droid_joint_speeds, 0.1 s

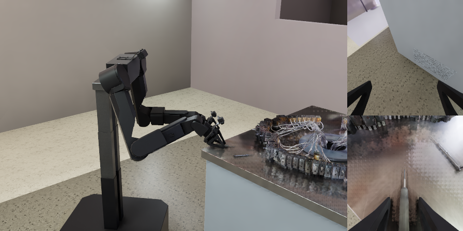R joints -26 22 30 -98 -20 -33 61, 652 -215 13, 79 -3 -62, -5 -100 0, 41. L joints 6 -9 0 86 1 0 -35, 608 269 -121, 84 8 -54, 1 -99 -14, 99. Torso joints 60. Base. Camera 674 -1951 792, -14 93 -34, 99 15 0

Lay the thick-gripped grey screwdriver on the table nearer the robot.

[0.00, 0.00, 0.00, 0.00, 0.00, 0.00, 0.00, 0.57, 0.00, 0.00, 0.00, 0.00, 0.00, 0.00, 0.00, 0.01, 0.000, 0.000, 0.000, 0.00]
